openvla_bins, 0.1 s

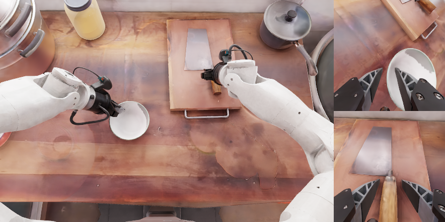R 184 -144 913, -11 -23 97, 99 -11 9, 52. L -172 -11 841, 46 17 87, 71 52 -47, 30. Camera 866, 1 -29 -96

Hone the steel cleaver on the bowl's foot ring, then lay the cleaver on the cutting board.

128 128 128 128 128 128 180 128 128 128 128 128 128 109
